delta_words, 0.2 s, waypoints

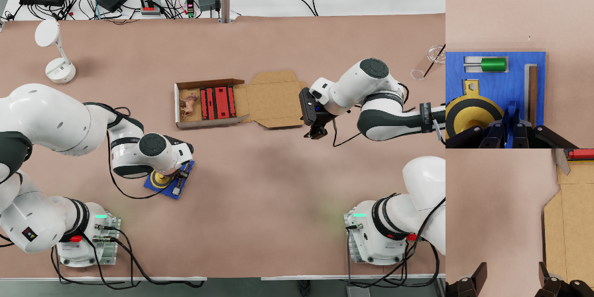R 296 899 412, -25 97 -2, -8 0 100, 70. L -199 1014 258, 1 100 -1, 93 -1 -36, 9. Camera 1037, -1 94 34, 100 1 0

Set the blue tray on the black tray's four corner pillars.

R right 0 tipaway 0 open 1 L up 32 away 4 tipaway 0 close 9
